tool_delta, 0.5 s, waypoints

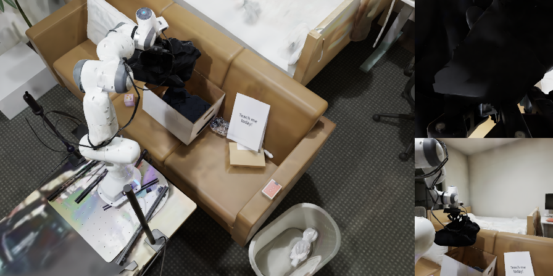R -278 1435 1299, 1 96 29, -98 -4 19, 16. Camera 1993, 0 89 46, 100 0 0

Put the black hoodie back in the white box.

R514350492506500540484
